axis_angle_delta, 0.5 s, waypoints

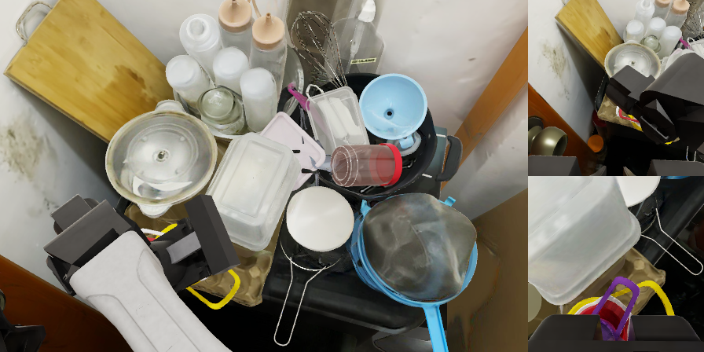R 265 169 138, 47 -28 -84, -73 -65 -20, 2. L 116 231 329, 78 20 -60, 25 -97 0, 18. Camera 125 -6 729, 48 15 -86, 28 -96 -1

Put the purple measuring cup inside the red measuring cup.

right position: 0.2 -0.3 -1.3; rotation: -0.32 0.95 -0.03 1.6; gripper: 1.8
left position: 0.0 0.0 0.0; gripper: 1.8
